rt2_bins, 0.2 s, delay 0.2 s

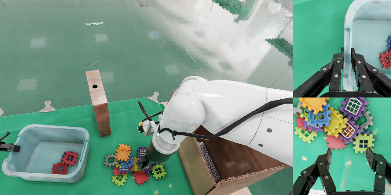R 418 -182 94, 7 4 -100, 16 -99 -3, 64. L 566 282 108, 28 -14 -95, -26 -96 7, 13. Camera 222 -55 745, 60 -22 -77, -23 -97 10

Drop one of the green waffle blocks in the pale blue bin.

0 127 122 126 128 128 128 88 128 128 128 128 128 128 247
